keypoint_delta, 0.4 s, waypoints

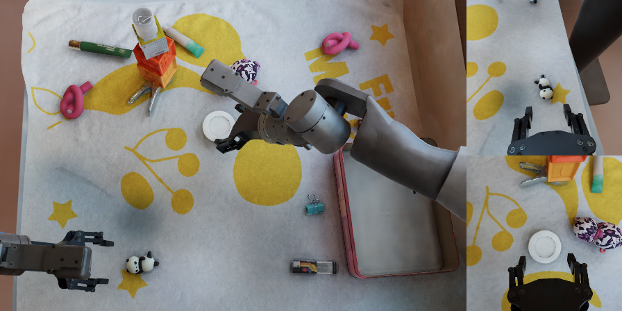R 14 789 264, -45 85 27, 50 -1 87, 71. L -199 769 15, 64 77 -5, -8 0 -100, 54. Camera 846, 2 97 25, 100 -2 0

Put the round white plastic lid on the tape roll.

R481535510497501496501501504 L500500500500500504499500495
